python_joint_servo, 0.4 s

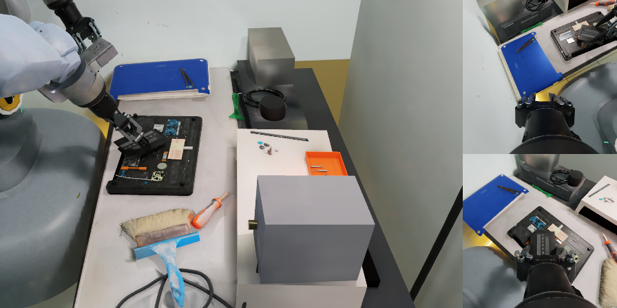R joints -21 46 -73 110 75 -19 46, 285 -47 47, 37 28 -89, 62 -79 1, 80. L joints 113 -82 -38 -127 29 41 33, 165 248 82, 36 -6 -93, -46 -88 -12, 40. Camera 434 -839 656, 5 77 -64, 100 -7 0
right.servo_j([-0.370, 0.807, -1.273, 1.928, 1.313, -0.340, 0.807])
right.gripper.move(0.080)
left.servo_j([1.981, -1.440, -0.655, -2.213, 0.507, 0.720, 0.579])
left.gripper.move(0.040)

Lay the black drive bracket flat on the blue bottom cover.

right.servo_j([-0.363, 0.824, -1.262, 1.953, 1.338, -0.361, 0.842])
right.gripper.move(0.062)
